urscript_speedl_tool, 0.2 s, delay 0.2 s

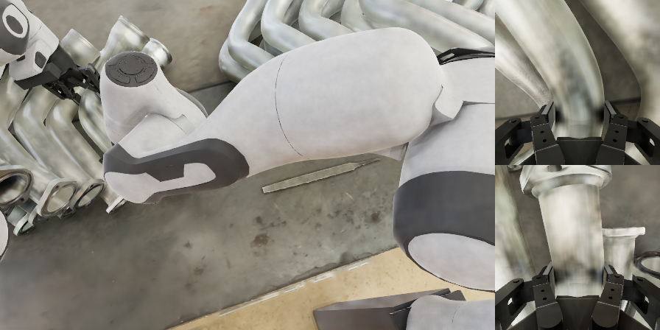R -258 652 314, -31 95 2, -64 -19 -75, 53. L -396 671 504, 31 95 -10, -95 30 -8, 55. Camera 762, 1 90 43, 100 -1 0

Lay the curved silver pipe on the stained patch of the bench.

speedl(in_tool([0.001, -0.001, 0.001, 0.00, 0.00, 0.00]), a=5) # right
rq_move(215) # right
speedl(in_tool([-0.002, 0.002, 0.001, 0.00, 0.00, 0.00]), a=5) # left
rq_move(210) # left
